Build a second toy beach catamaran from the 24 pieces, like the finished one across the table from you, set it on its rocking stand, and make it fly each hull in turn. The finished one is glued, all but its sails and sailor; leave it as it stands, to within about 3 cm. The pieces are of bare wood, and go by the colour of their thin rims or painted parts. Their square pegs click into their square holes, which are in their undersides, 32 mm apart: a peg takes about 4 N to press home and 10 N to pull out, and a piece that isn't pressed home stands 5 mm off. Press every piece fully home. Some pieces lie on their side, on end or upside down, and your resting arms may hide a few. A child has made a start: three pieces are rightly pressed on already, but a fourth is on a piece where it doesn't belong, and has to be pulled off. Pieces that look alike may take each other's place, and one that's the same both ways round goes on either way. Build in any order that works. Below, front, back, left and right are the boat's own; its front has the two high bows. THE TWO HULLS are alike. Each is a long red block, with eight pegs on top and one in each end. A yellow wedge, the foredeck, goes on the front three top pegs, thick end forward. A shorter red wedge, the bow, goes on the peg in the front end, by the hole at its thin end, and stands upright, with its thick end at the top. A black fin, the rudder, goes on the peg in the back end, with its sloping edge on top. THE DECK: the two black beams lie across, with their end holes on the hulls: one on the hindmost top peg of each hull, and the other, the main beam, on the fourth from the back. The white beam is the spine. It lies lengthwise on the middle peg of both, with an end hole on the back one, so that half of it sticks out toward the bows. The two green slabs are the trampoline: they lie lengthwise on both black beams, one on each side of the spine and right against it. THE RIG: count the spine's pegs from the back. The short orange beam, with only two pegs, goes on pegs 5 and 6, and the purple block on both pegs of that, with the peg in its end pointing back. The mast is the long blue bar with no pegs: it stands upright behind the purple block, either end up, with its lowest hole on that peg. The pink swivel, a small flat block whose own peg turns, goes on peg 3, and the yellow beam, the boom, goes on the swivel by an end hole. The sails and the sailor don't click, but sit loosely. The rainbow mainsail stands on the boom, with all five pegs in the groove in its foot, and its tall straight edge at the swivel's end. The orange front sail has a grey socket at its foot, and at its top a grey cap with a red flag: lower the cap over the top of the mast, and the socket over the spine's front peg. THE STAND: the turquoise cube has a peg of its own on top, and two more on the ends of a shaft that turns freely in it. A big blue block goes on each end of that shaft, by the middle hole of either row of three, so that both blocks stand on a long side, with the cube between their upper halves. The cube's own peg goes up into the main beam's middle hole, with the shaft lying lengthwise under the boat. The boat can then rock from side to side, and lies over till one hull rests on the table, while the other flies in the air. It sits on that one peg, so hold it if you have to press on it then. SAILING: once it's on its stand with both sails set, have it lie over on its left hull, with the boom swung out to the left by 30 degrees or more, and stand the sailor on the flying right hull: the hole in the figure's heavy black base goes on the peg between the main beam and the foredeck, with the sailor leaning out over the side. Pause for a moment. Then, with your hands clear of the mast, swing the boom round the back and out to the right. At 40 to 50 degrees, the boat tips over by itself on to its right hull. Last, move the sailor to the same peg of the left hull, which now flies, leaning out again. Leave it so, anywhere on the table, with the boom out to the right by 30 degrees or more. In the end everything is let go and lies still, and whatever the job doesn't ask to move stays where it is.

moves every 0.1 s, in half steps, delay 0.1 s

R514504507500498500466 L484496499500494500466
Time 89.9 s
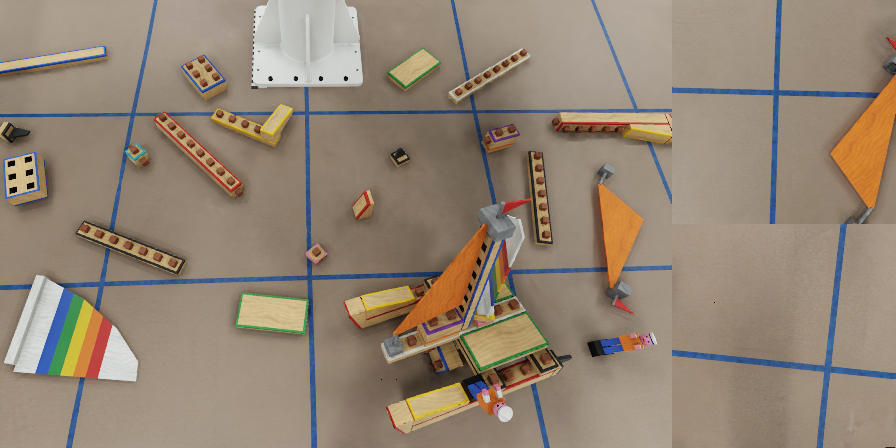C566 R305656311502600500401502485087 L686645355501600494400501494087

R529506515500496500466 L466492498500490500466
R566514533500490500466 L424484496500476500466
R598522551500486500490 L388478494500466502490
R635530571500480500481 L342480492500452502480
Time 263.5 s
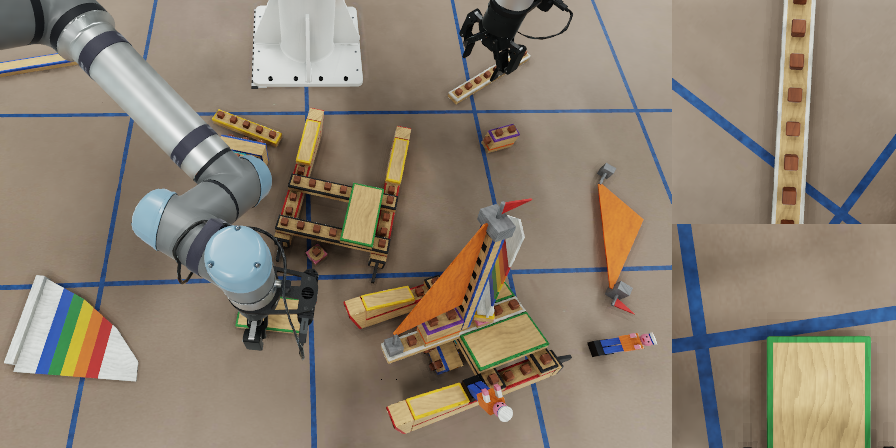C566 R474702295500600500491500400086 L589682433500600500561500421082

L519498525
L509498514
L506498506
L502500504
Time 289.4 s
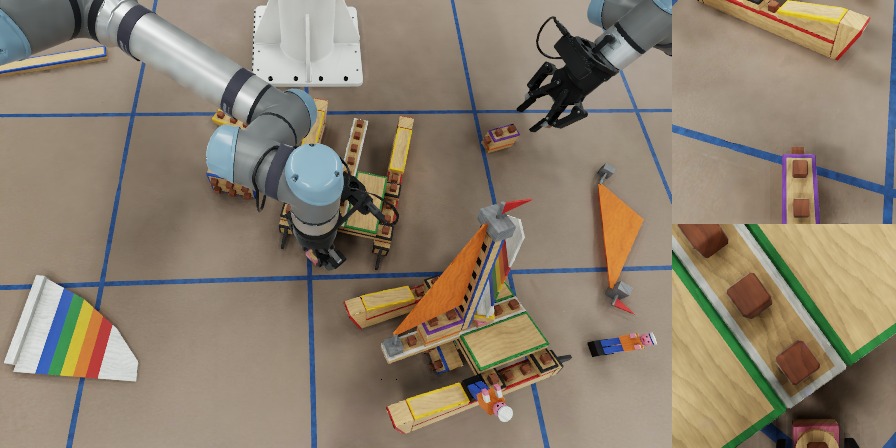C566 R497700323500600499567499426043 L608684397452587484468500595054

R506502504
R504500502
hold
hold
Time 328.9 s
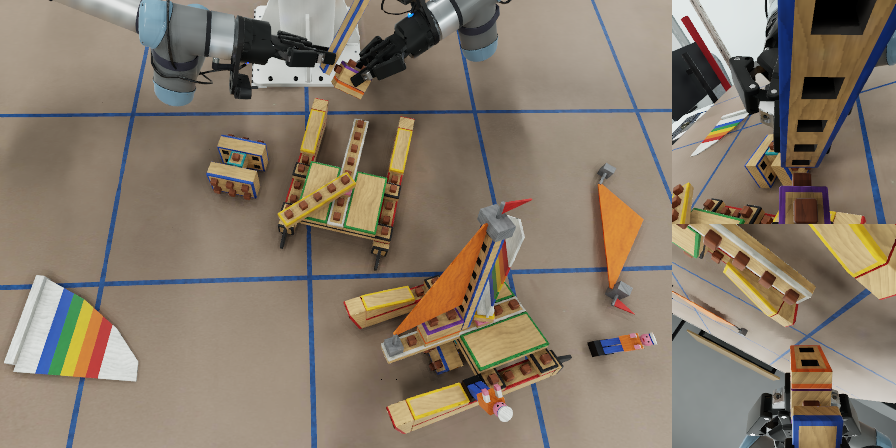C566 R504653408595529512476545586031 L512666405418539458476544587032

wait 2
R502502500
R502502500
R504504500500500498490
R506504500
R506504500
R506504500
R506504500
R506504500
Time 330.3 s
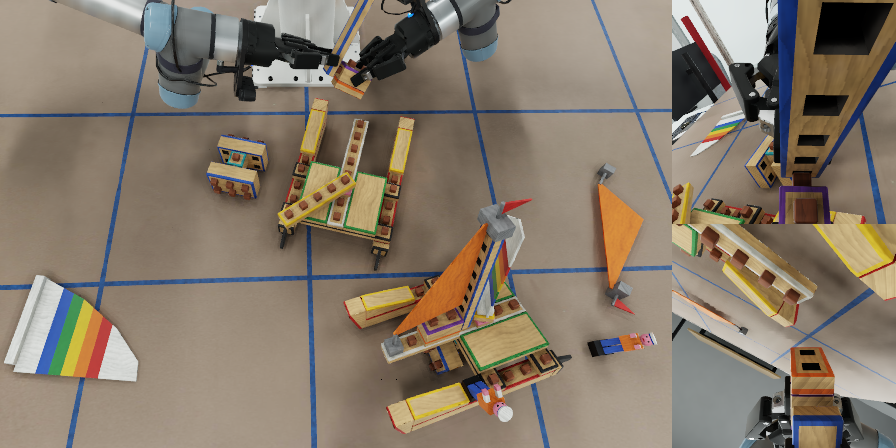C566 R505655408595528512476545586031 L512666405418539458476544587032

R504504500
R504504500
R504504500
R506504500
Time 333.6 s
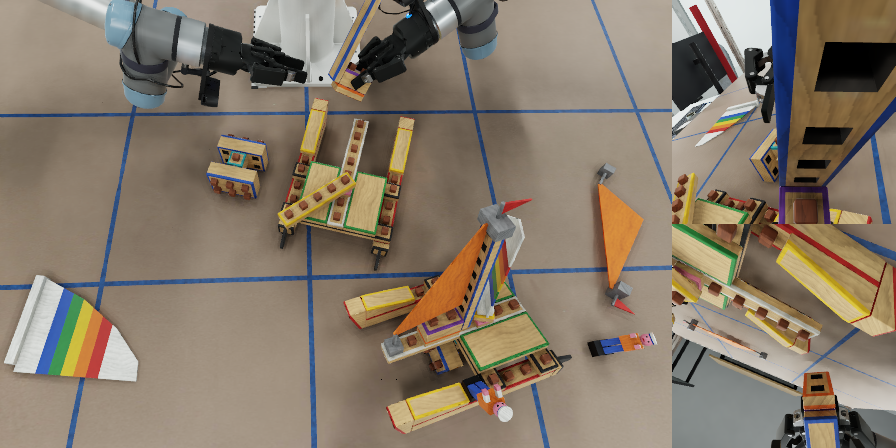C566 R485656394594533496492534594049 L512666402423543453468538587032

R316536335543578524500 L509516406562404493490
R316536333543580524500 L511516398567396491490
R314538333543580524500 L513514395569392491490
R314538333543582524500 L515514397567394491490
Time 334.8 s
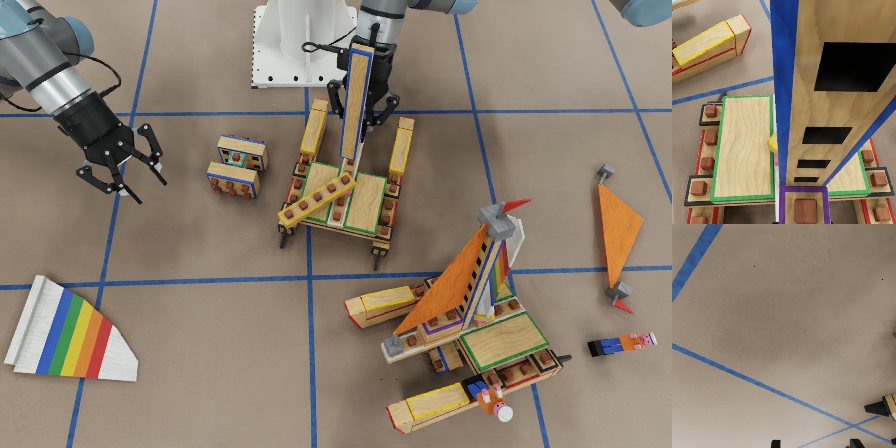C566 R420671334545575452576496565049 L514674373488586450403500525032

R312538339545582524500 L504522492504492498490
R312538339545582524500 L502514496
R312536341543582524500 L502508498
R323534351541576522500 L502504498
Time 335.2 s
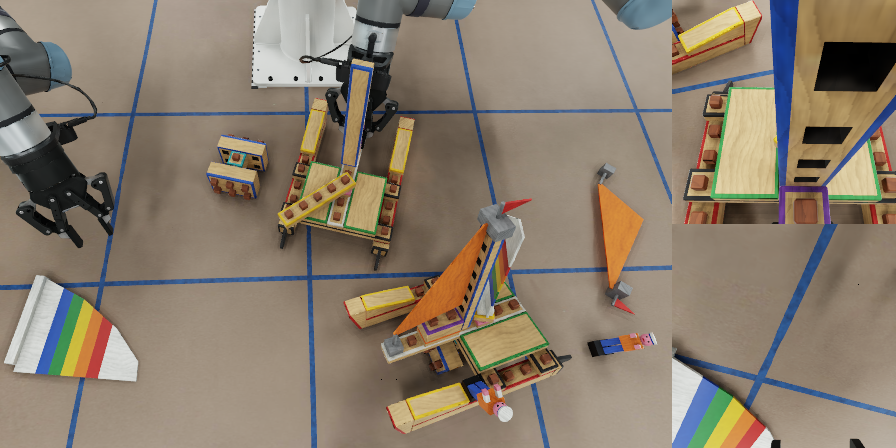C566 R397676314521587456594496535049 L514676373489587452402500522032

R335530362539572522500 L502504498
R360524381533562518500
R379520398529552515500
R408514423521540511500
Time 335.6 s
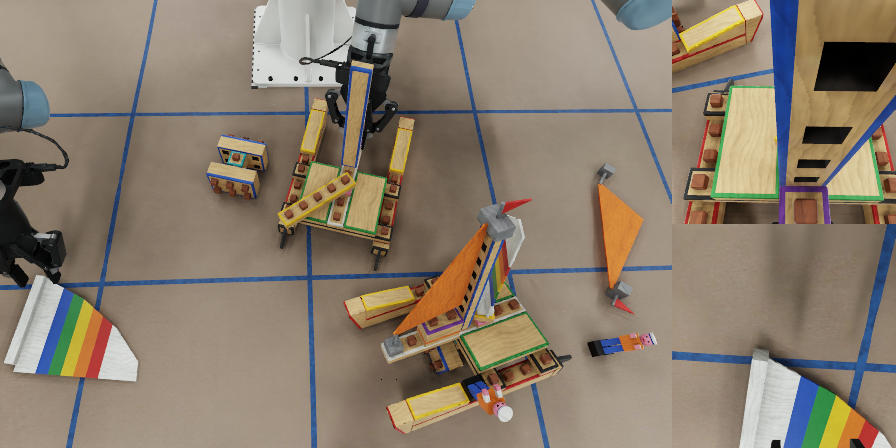C566 R377681297500595468600502505049 L515676372490587452402501522032

R431510443516530509500
R456506464510520506500
R473502479506512504500
R485500487504506502500
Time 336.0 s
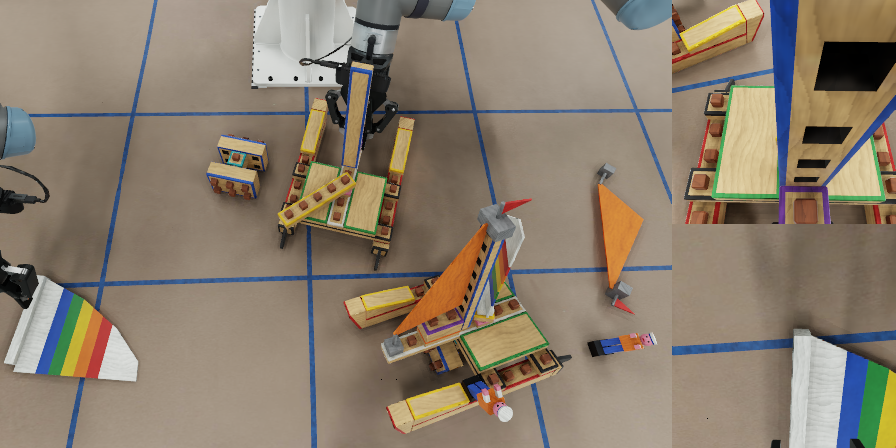C566 R371682292494596473600505496049 L515676372490587452402501522032

R492500494
R496500496
hold
hold
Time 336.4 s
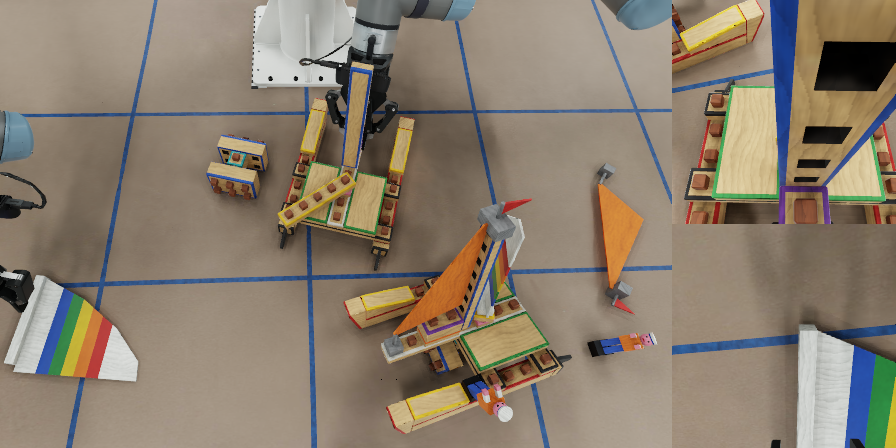C566 R370682291494596474600505494049 L515676372490587452402501521032

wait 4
L500502502
L500504502500502502490
L502506502
L502508502
L502510502
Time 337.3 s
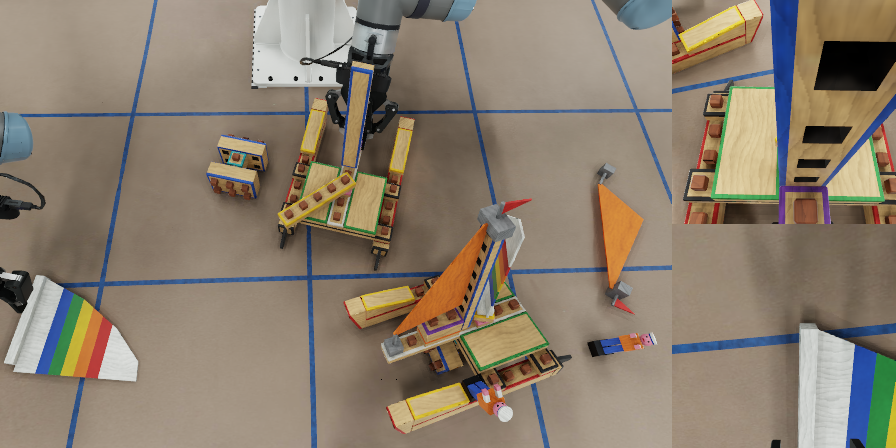C566 R370682291494596474600505494049 L515676372489587451402500522032

L502510502
L502510504
L504510504
L504510504
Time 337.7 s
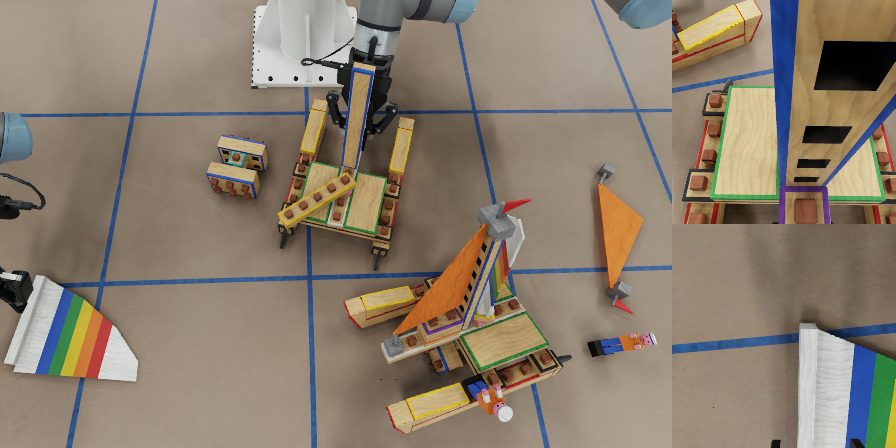C566 R370682291494596474600505494049 L515677372489587451403500522032

L504510504
L502510502
L500512500
L498512500
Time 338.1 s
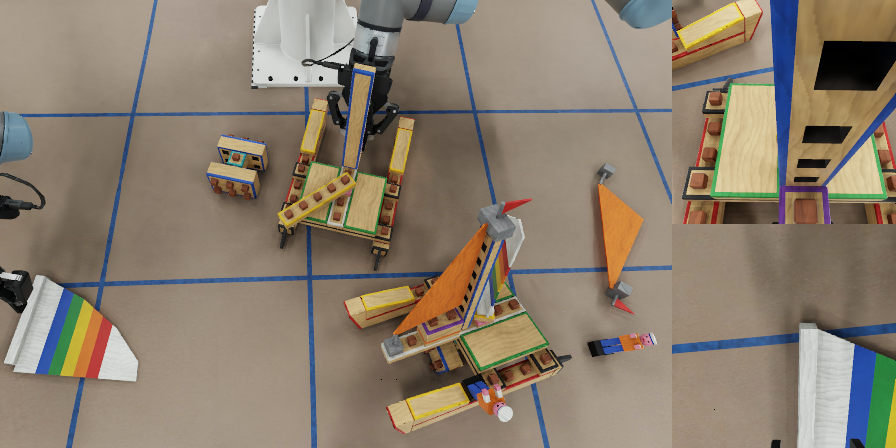C566 R370682291494596474600505494049 L515678373488587451403500522032

L498514500
L498514500
L498514500
L498512500
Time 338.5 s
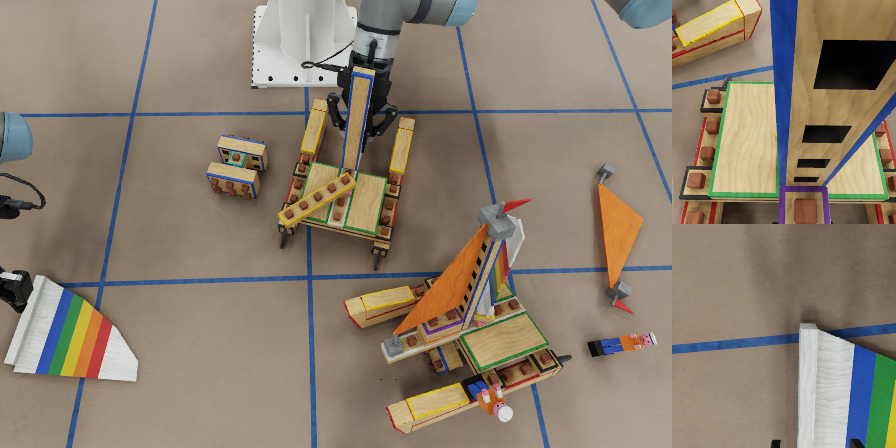C566 R370682291494596474600505494049 L515679372489587451403500522032

L498512500
L500512502
L500512502
L500510502
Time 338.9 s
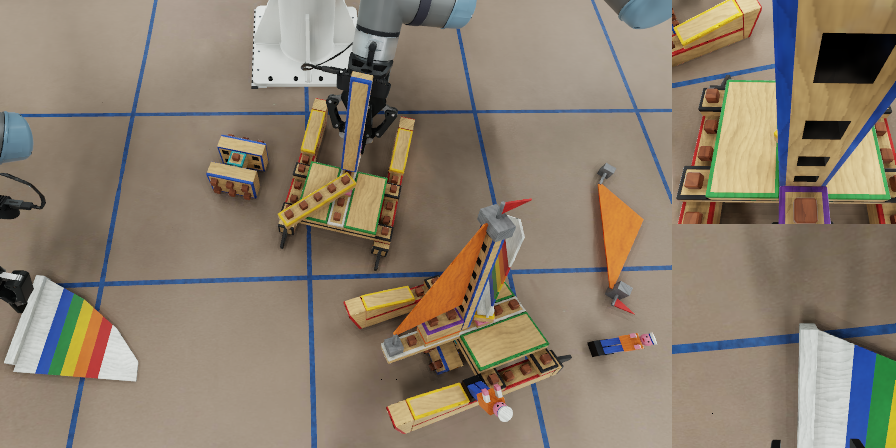C566 R370682291494596474600505494049 L515680372489587451403500522032

L500508502
L500506502
L500504502
L500504502
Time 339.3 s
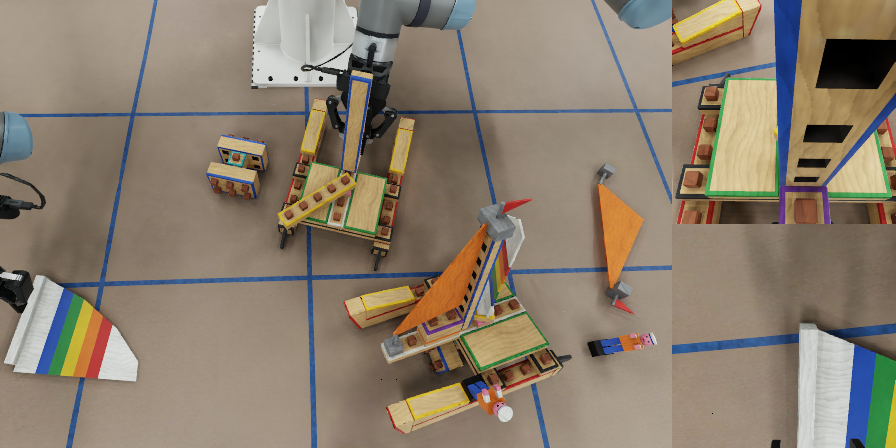C566 R370682291494596474600505494049 L515680372489587451403500522032

L500500500
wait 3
R498512502500502500478 L500500500500500500518
R498526504500502500478 L500500500500500500518
R496548504500502498478 L500500500500500500518
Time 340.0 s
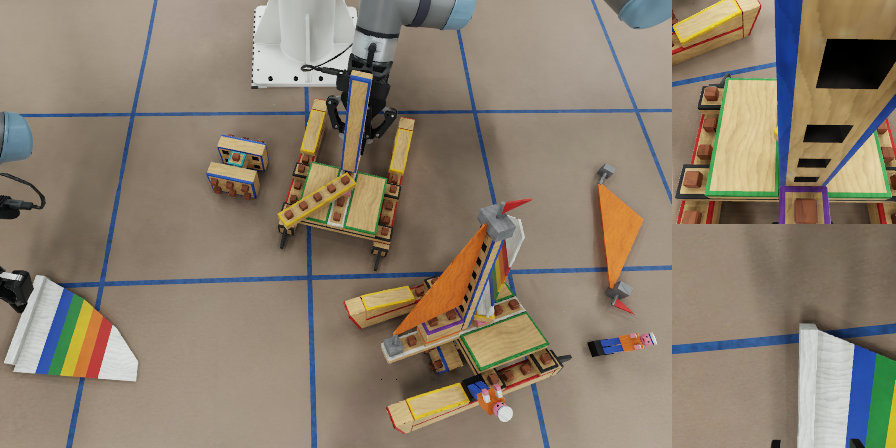C566 R370682291494596474600505494049 L515680372489587451403500522032

R494566504 L500500500500500500518
R494576500500500498492 L502486508500500500514
R494580494 L505470516
R496568490 L505434528
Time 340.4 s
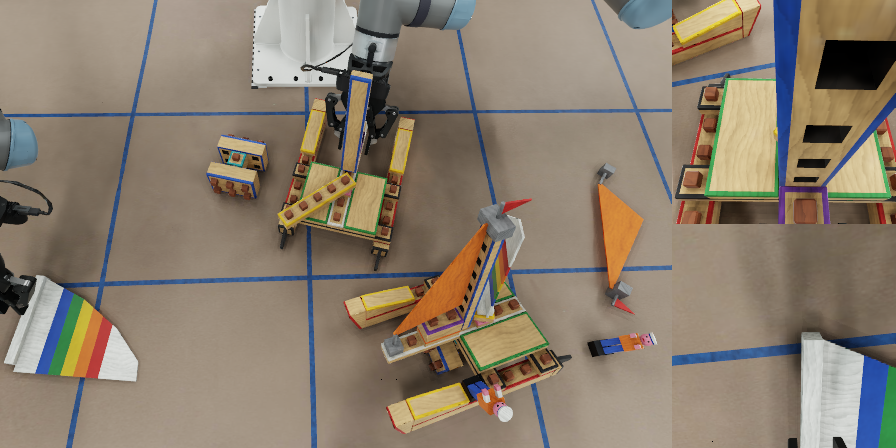C566 R369691291494596474600504494027 L515679373489587451403500523050

R499554488 L506402536
R500536492 L500356532502498502500
R500522494 L495320524504496504500
R502512496 L489292513506494506500
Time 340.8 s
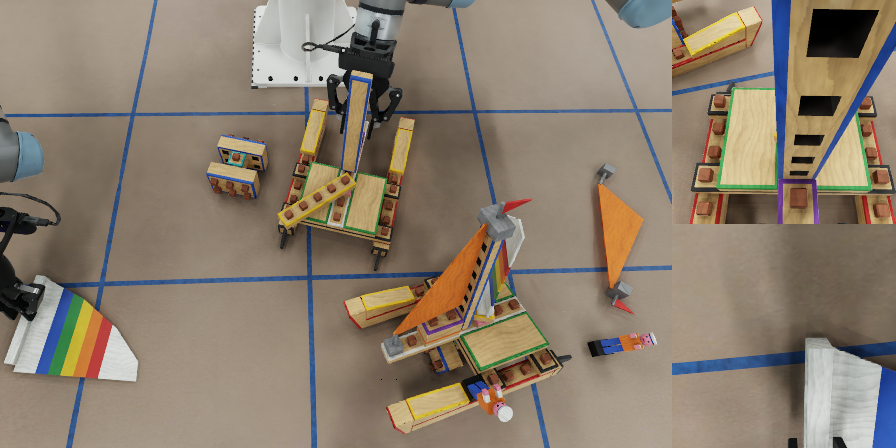C566 R369696290494596474600504494027 L515664376488587452402499522050

R502506498 L486274505508494508500
L480266497509490510500
L474264493511490513500
L455274488517482519500
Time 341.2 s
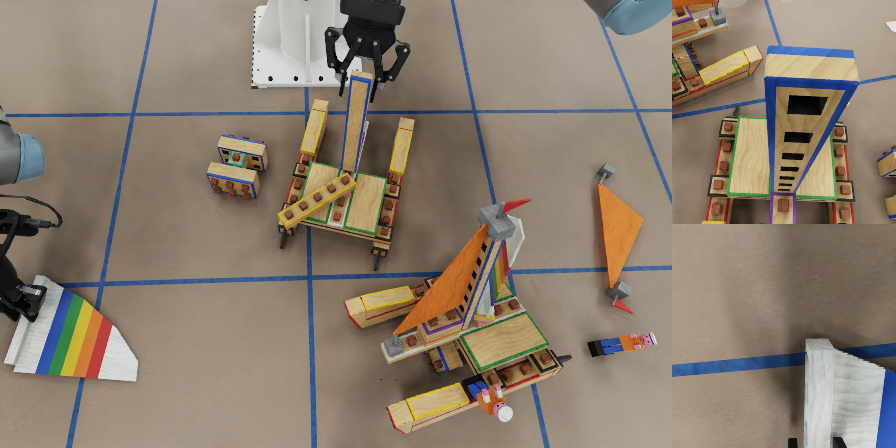C566 R369697290494596474600504494027 L512640376487588454402495519050

L437284481521478525500
L411320474530470536500
L392350467536462544500
L362400457545454556500
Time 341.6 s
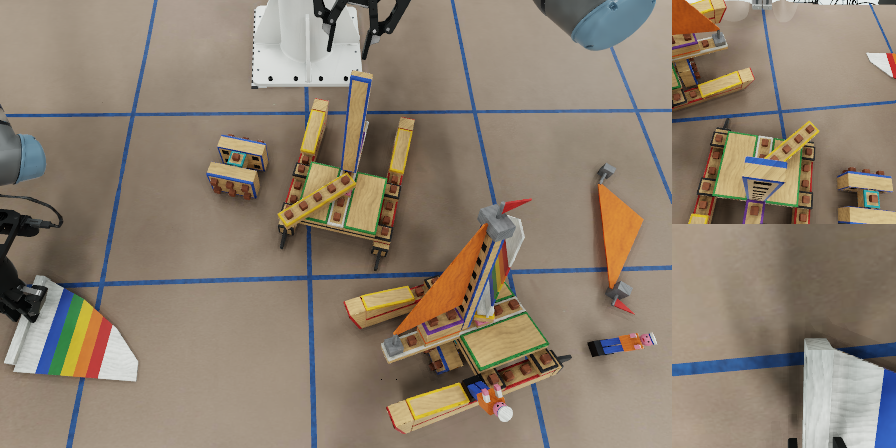C566 R369697290495596474600504494027 L504615374480590461402482508050

L336440448555446563500
L328486446557444567500
L331520444555446565500
L360560453547454554500
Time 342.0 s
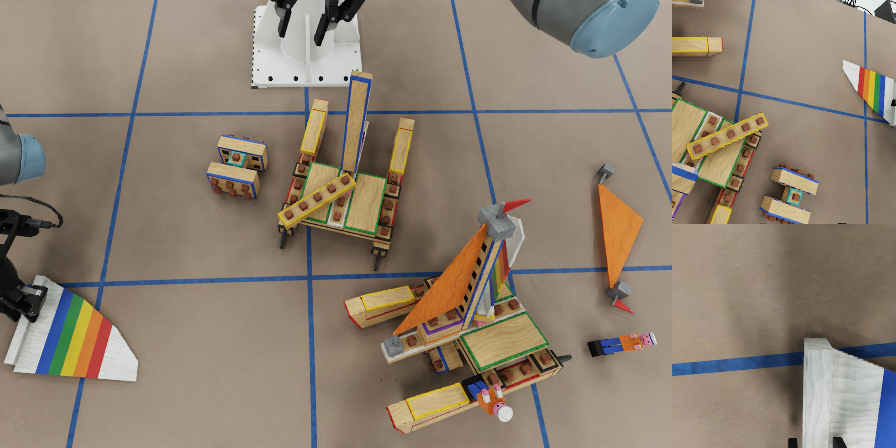C566 R369697290495596474600504494027 L482610367461589476413456477050

L388590460538464542500
L421604472528474531500
L447612479521480521500
L465596486513486515500
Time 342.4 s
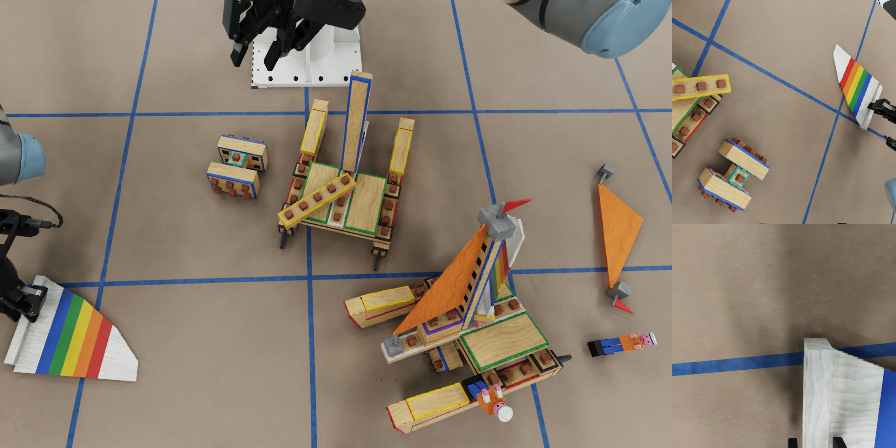C566 R369697290495596474600504494027 L471619363451585481424448461050

L476580495510492508500
L486554497506494504500
L492534500
L496520500
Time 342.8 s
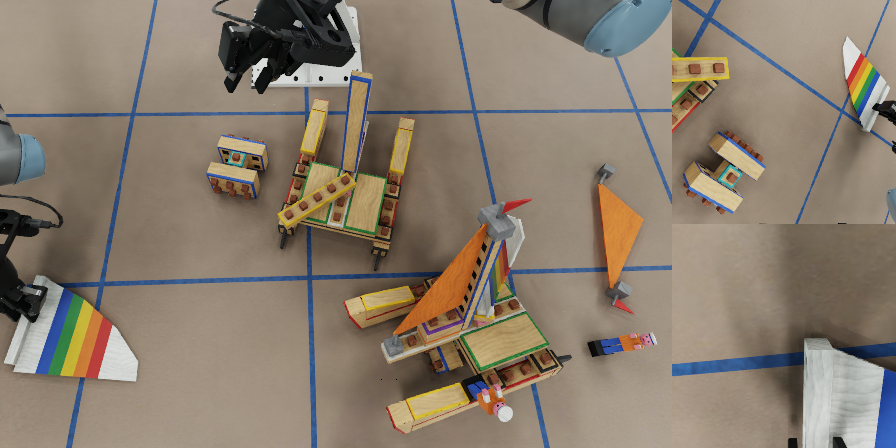C566 R369697290494596474600504494027 L468628362449584483427447457050

L498512500
L500508500
L500504500
hold
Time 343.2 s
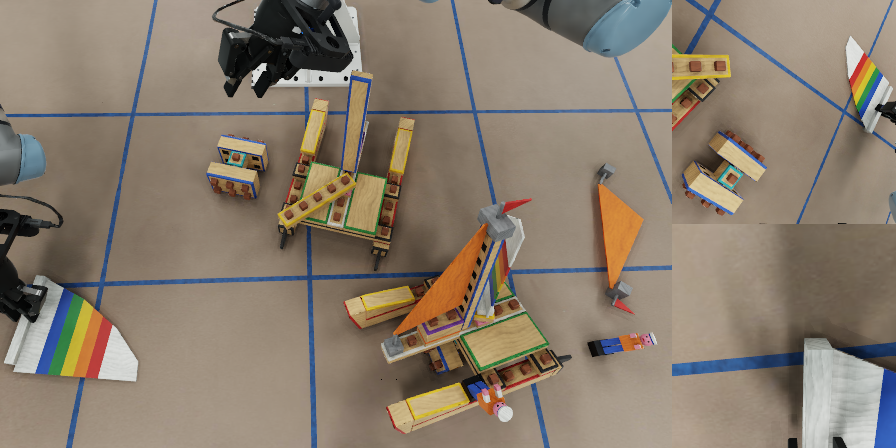C566 R369697290495596474600504494027 L468629362449584483428447456050

hold
hold
hold
R498500500500500500473 L502498500500502502470
R498500500500500500473 L502498498500502502470
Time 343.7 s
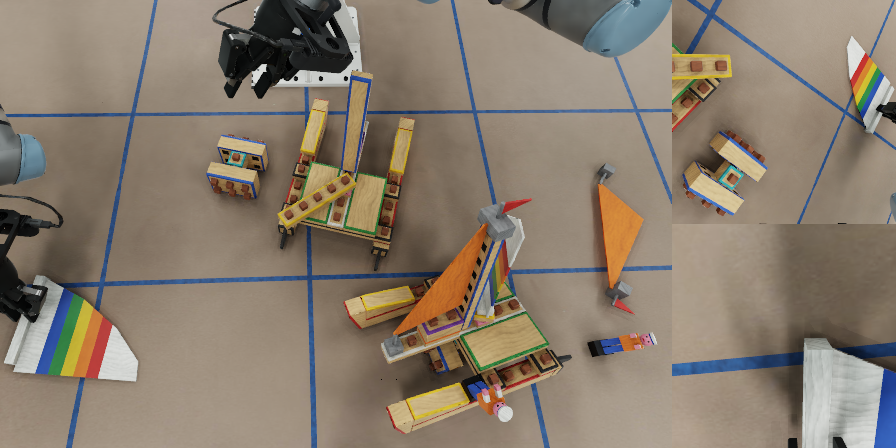C566 R369697290495596474600504494027 L468629362449584483428447456050

R498500500500500500473 L502498498500502502470
hold
R500500500500500500486 L502498496498500500483
R500500498500500500486
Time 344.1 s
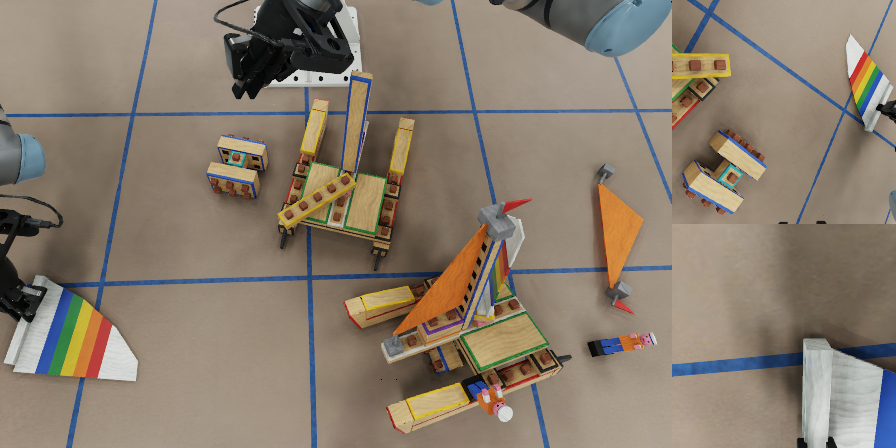C566 R369697290495596474600504494015 L468629362448584483428447456020

R500484498500500500486
R500466498
R510450506498504498490
R521438515494508496490
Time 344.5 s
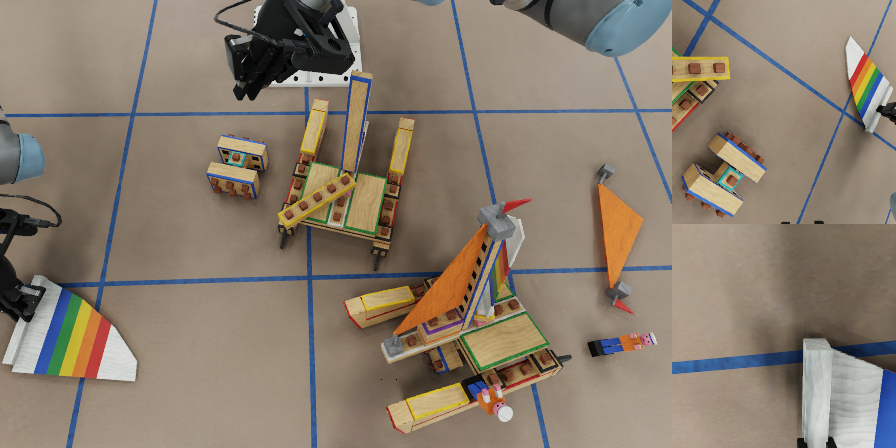C566 R369695290495596474600504494015 L469629361449584483428447457020

R552438541491514486490 L498500504
R579440562485522477490 L498500504
R616438590482522463490 L498500504
R643436613480520451490
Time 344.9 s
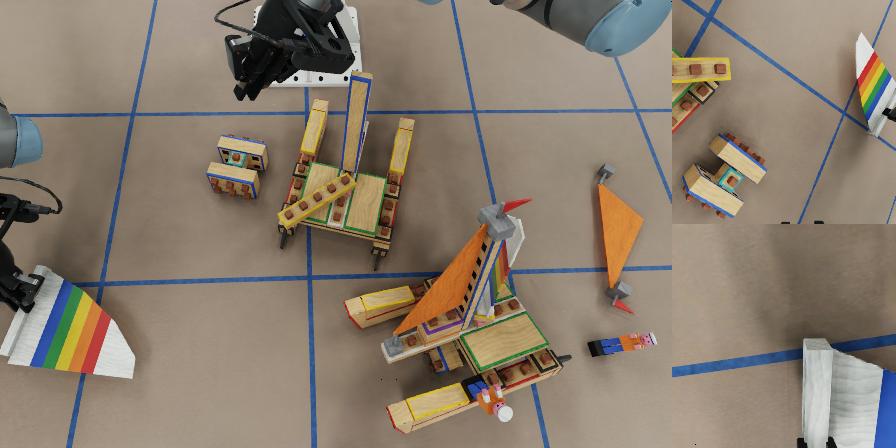C566 R377686297501595469599495486015 L469629362449584482427447457020

R662434632485514439490
R671434645489506429490
R677438653500504424490
R680442657510500422490
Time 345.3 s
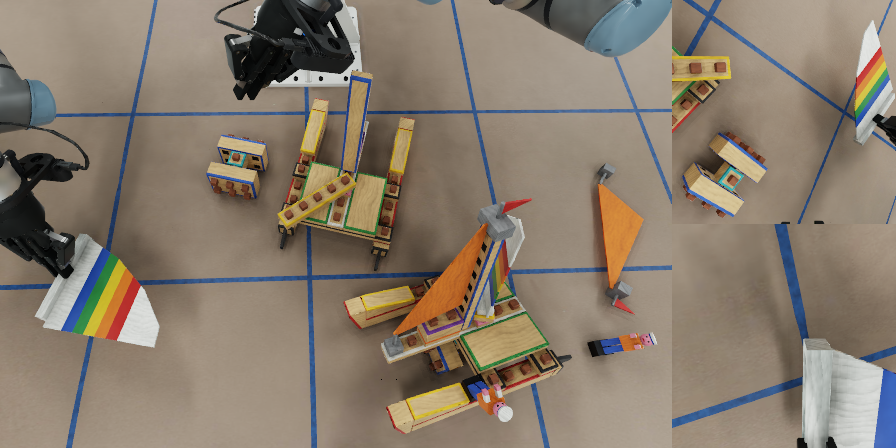C566 R394680310521590463594471483015 L468629362449584483427447456020

R684440657522492425490
R687438653530484429490
R687434649535468434490
R685428645537456438490
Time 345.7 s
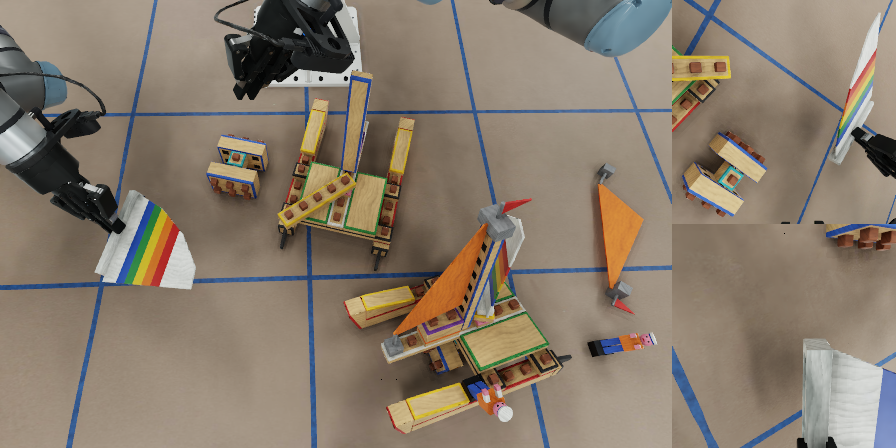C566 R417673329550582472581445482015 L468629362449584483428447456020

R674428635537448444490
R660430624537442450490
R635438607532444458490
R614446592528448463490
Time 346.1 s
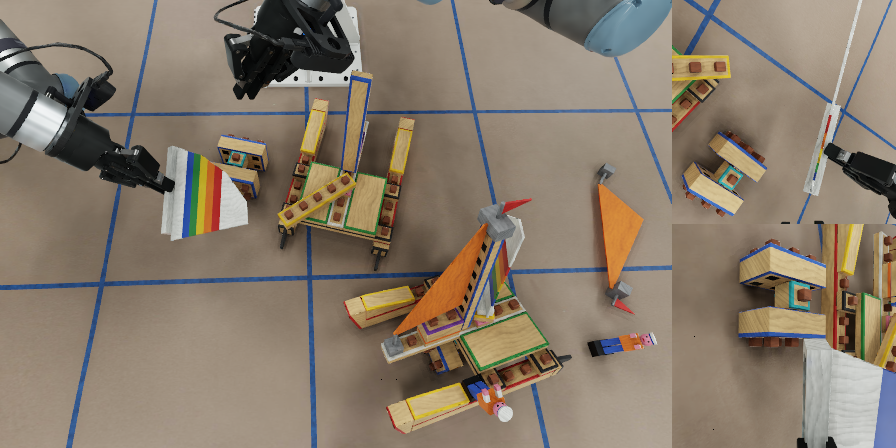C566 R438664344571570497569429489015 L468629362449584483428447457020

R585458568521458471490
R562466549517468479490
R538478532511480487490
R523486519506488492490
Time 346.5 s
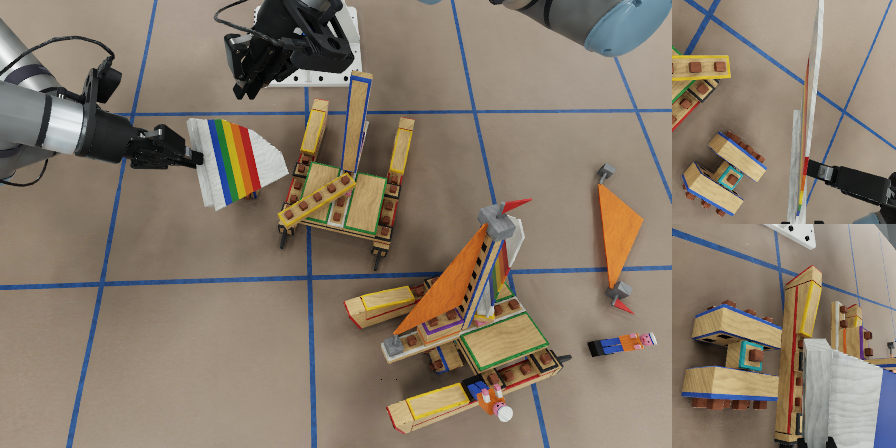C566 R447659352578561516562422494015 L468629362448584483428447457020

R514492509504494496490
R508496504
R504498502
hold
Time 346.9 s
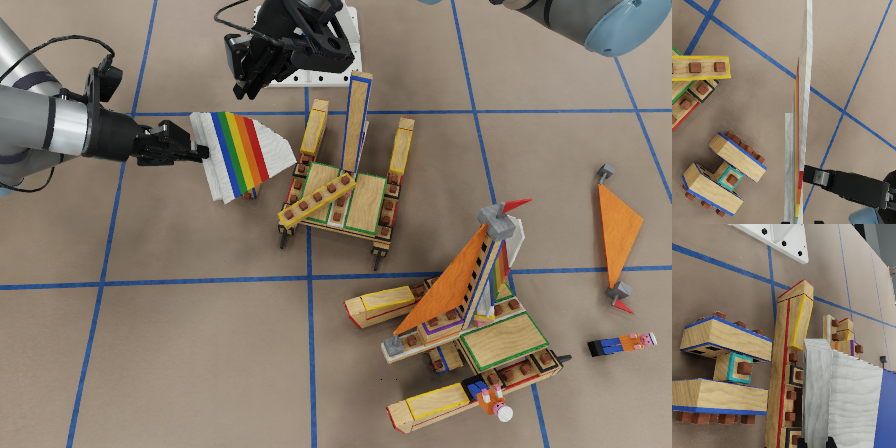C566 R449659353578559519561421494015 L468629362448584483428447457020

hold
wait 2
L496512494
L491522488
L483540481
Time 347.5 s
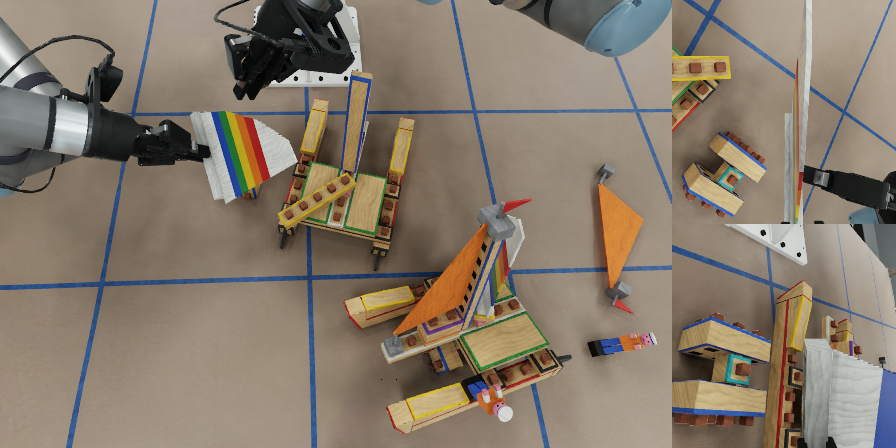C566 R449658354578559519561421494015 L468630362449584483427447456020

L475554475
L467562476
L463568480
L467558486
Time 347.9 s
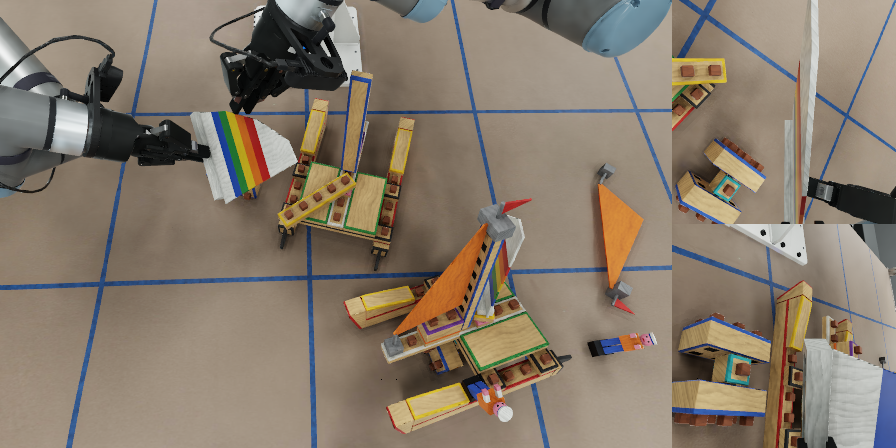C566 R449659354578559519561421494015 L465636358449584482427447456020

L470548491
L480532495
L486520499
L492512502
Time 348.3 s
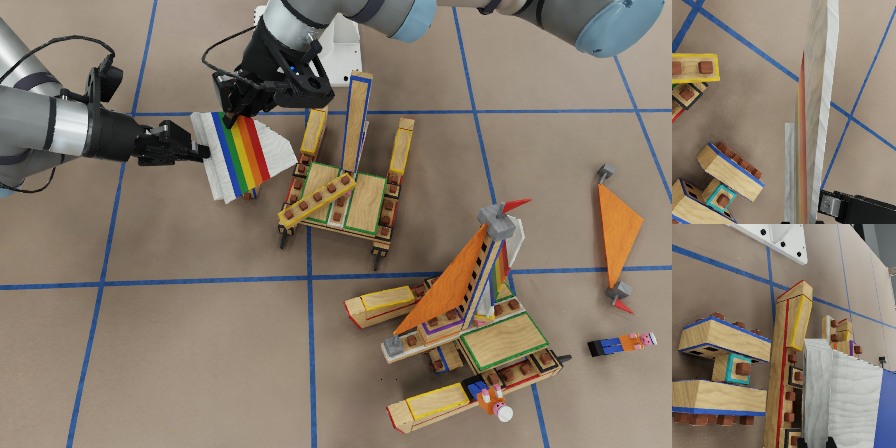C566 R449659353578559519561421494015 L462642357449584482427447456020

L494506502
L496502502
hold
hold
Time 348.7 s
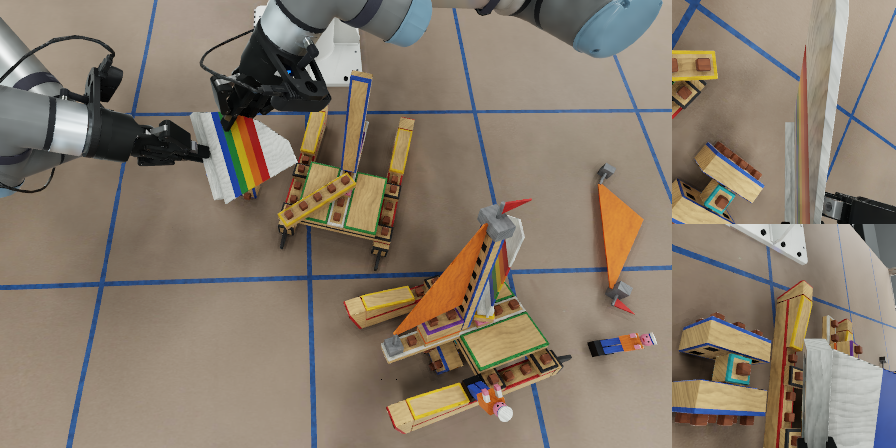C566 R449659353578559519561421494015 L462643357449584483428447457020

hold
hold
L502498500502500500480
L502500500502500500480
L502498500502500500480
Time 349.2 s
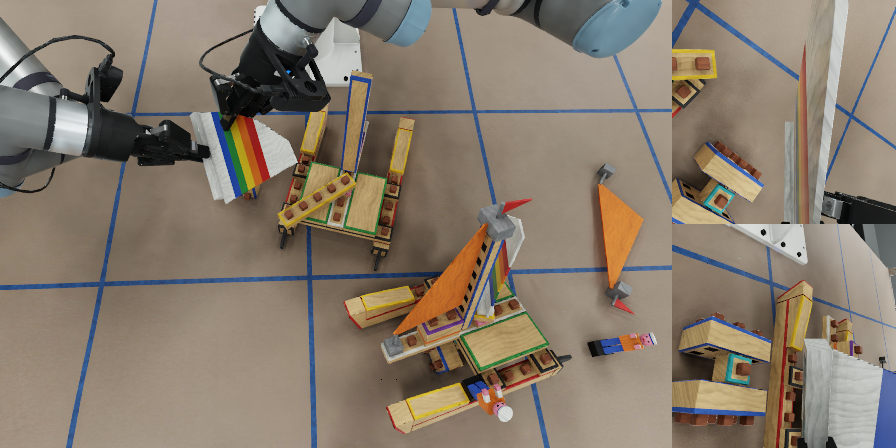C566 R449659353578559519561421494015 L462643357449584483427447456013

hold
L502498498500500500493
hold
hold
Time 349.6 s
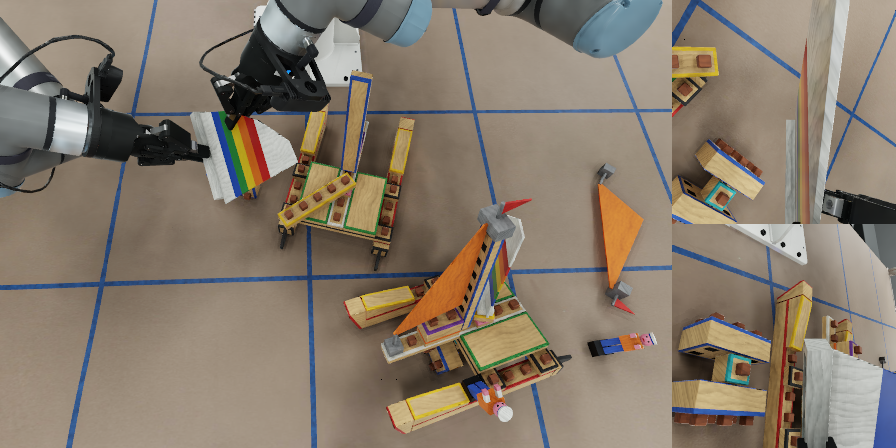C566 R449658354578559519561421494015 L462642358448584484427447456004

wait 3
R500502498500500500518
R500502498500500500518
R500502498500500500518
R500502498500500500518
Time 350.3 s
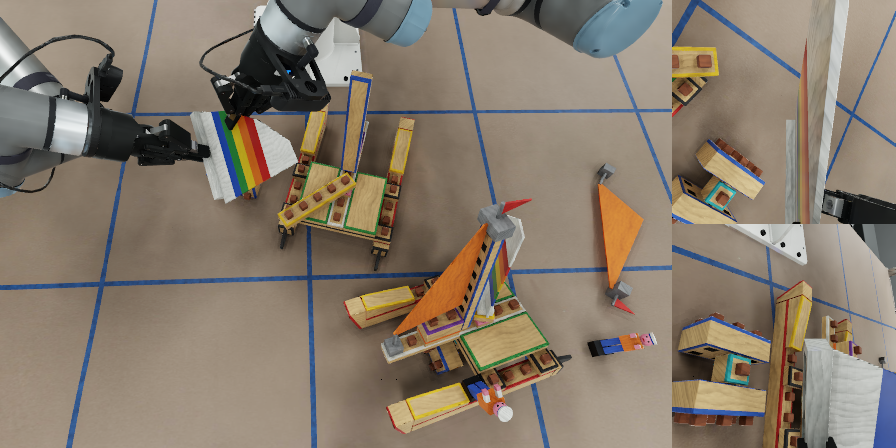C566 R449659353578559519561421494028 L462642357448584483428447456004

R488492497500500500510
R478482495
R460470490
R447460487
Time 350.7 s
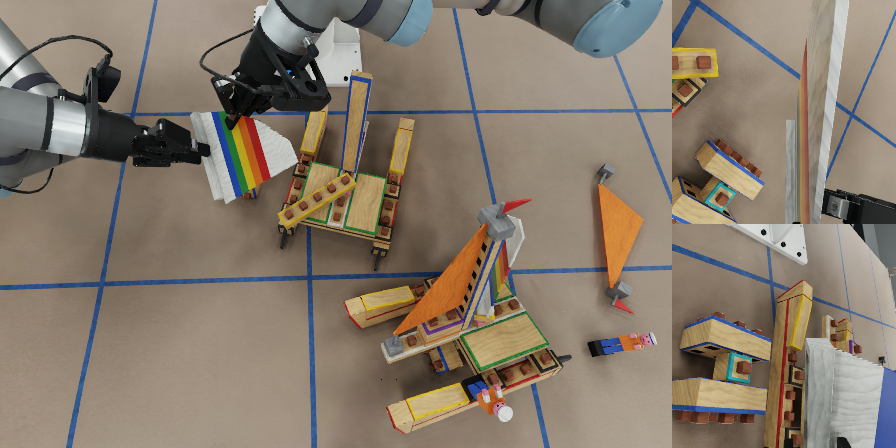C566 R447657353578559519561421494033 L462642357449584483428447456004

R448460489 L506500496502492498496
R454464490 L514498493506482494496
R468476494 L531492485515458487496
R480484497 L545488480521436481496
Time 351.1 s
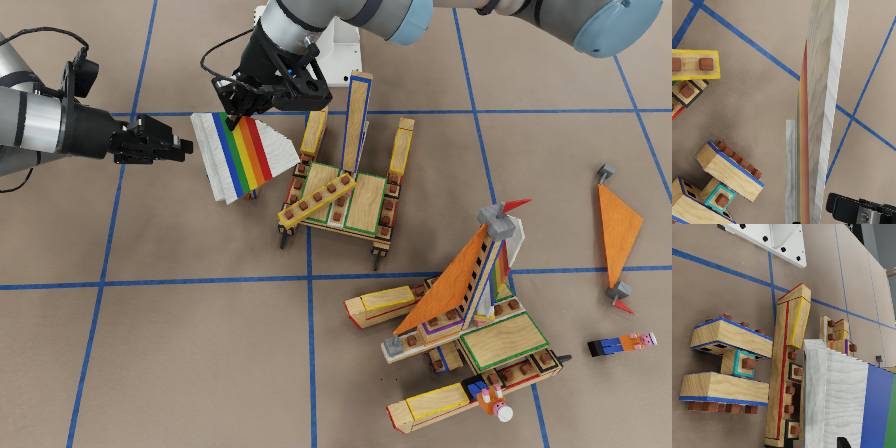C566 R442653351578559519561421494033 L463642357451585482429449452004

R490492500 L562480471529410473496
R494496502 L574476466534392468496
R498498502 L584478462538378464496
L592482460540370462496
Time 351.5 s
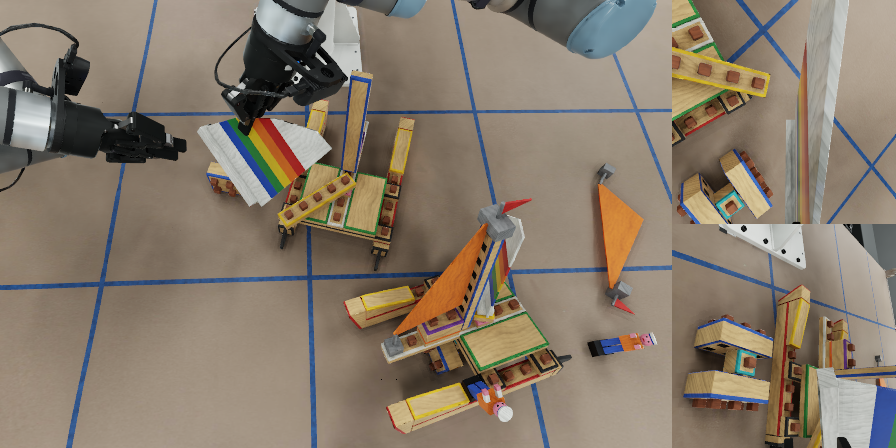C566 R440652351578559519561421494033 L470641353469592478448464423004

L594494463542366460496
L596506461542364458496
L594518465542366460496
L590526466542370460496
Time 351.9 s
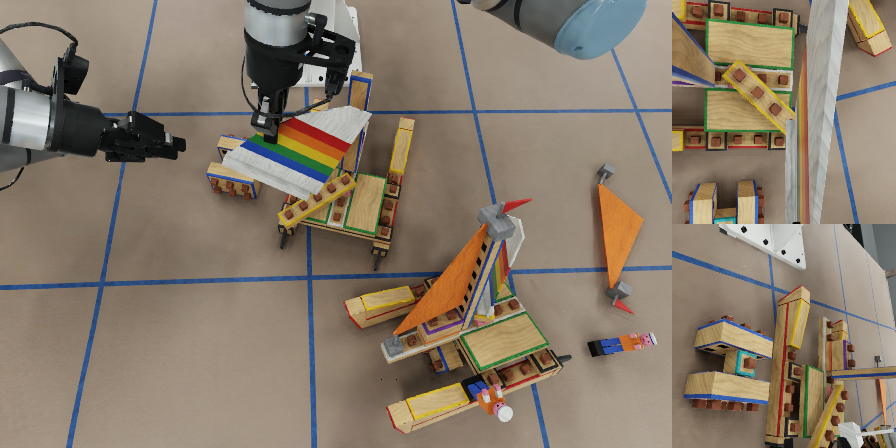C566 R440652351579559519561421494033 L483641347499599487500487401004

L582530470538382464496
L571532473534394468496
L557536479527414473496
L545540484521430479496
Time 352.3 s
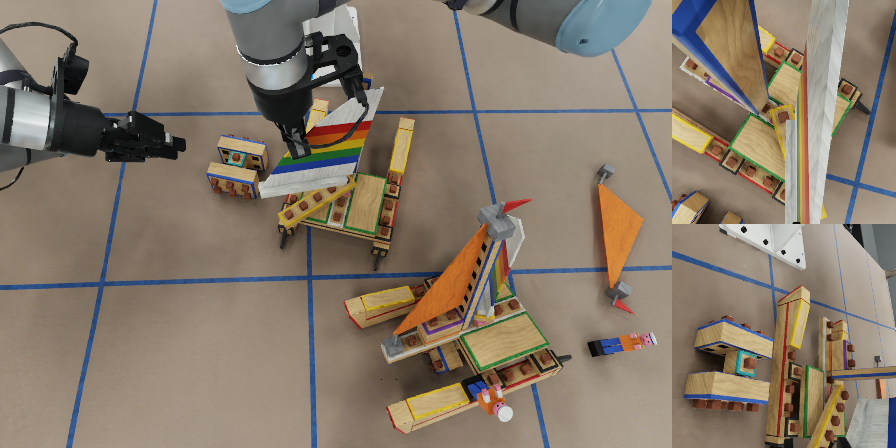C566 R440652351578559519561421494033 L492644344514599503540498408004

L529542489515454487496
L516540493508470492496
L508530496506484496496
L502520498502492498496
